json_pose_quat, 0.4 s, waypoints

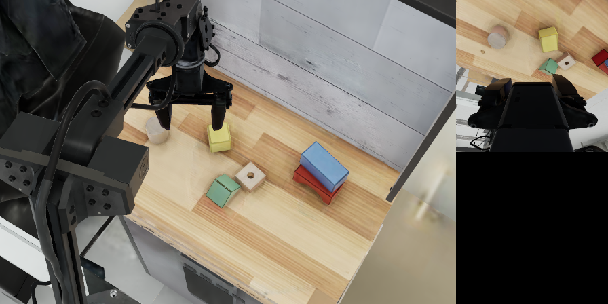R 293 54 109, -28 -18 -94, 46 -89 3, 52. Camera -1 -171 855, 34 20 -92, 51 -86 0
{"arm": {"position": [0.293, 0.054, 0.109], "rotation": [0.054, 0.959, 0.232, -0.157], "gripper": 0.052}}

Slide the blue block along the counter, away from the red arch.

{"arm": {"position": [0.297, 0.037, 0.126], "rotation": [0.045, 0.938, 0.316, -0.131]}}
